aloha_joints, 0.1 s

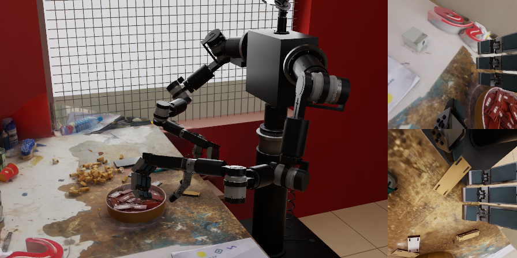R joints 138 -60 -143 -67 -56 -82 65, 274 -71 10, 41 10 -90, 4 -99 -10, 24, tips -112 -66 130, -103 -105 127, -72 -114 125, -49 -131 118. L joints -96 -69 -141 89 -83 -83 -76, 580 375 150, 25 32 -92, 96 -21 19, 58, tips -112 60 135, -120 128 137, -94 145 136, -70 163 128. Camera 938 1678 887, -32 -88 -34, -94 34 0
[-1.681, -1.208, -2.469, 1.553, -1.450, -1.448, -1.324, 0.51, -0.112, 0.060, 0.135, -0.120, 0.128, 0.137, -0.094, 0.145, 0.136, -0.070, 0.163, 0.128, 2.408, -1.054, -2.489, -1.174, -0.981, -1.426, 1.140, 0.21, -0.112, -0.066, 0.130, -0.103, -0.105, 0.127, -0.072, -0.114, 0.125, -0.049, -0.131, 0.118]

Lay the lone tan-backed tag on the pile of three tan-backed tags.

[-1.681, -1.208, -2.469, 1.553, -1.450, -1.448, -1.324, 0.50, -0.112, 0.061, 0.134, -0.120, 0.128, 0.137, -0.094, 0.145, 0.136, -0.070, 0.163, 0.128, 2.445, -1.040, -2.471, -1.212, -0.970, -1.437, 1.203, 0.20, -0.113, -0.066, 0.130, -0.104, -0.105, 0.127, -0.072, -0.113, 0.125, -0.049, -0.131, 0.118]
